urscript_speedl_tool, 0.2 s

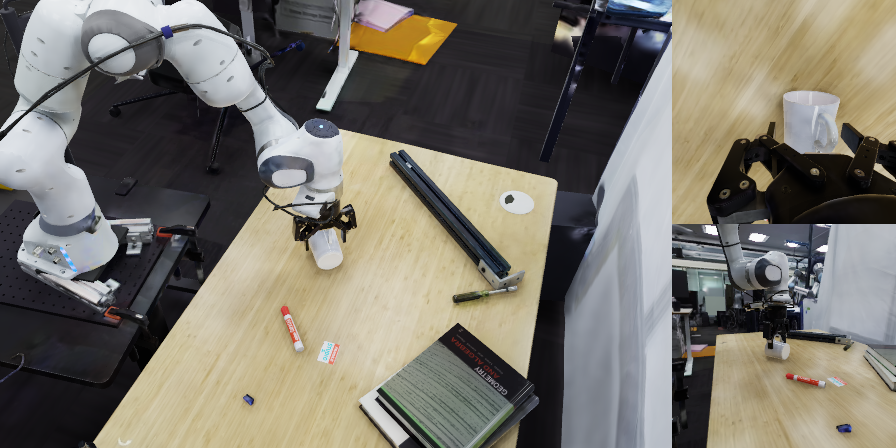R -29 1010 926, 1 100 0, 96 -1 28, 88. Camera 1061, 0 71 70, 100 0 0

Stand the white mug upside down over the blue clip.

speedl(in_tool([-0.013, -0.003, 0.009, -0.01, 0.70, -0.02]), a=5)
rq_move(1)
